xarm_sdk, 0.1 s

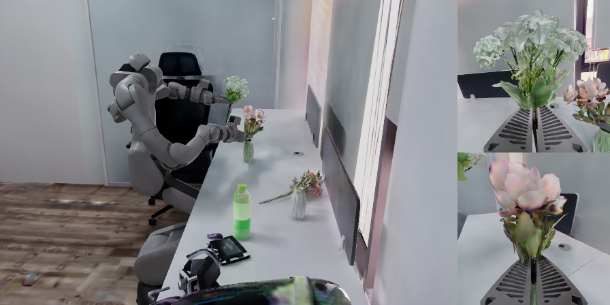R 477 326 143, 49 82 -30, 86 -51 1, 6. L 353 508 289, 96 17 -21, 15 -98 -13, 5. Camera 590 -1761 809, -10 93 -34, 99 11 0
right.set_servo_cartesian([476.7, 325.8, 142.7, 178.9, -72.7, 60.2])
right.set_gripper_position(45)
left.set_servo_cartesian([352.9, 508.3, 288.6, -148.9, -75.8, -21.7])
left.set_gripper_position(37)

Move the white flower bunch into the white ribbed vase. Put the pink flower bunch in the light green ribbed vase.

right.set_servo_cartesian([475.6, 326.4, 142.4, 179.1, -72.7, 60.1])
right.set_gripper_position(0)
left.set_servo_cartesian([353.0, 508.4, 288.5, -148.9, -75.9, -21.7])
left.set_gripper_position(0)
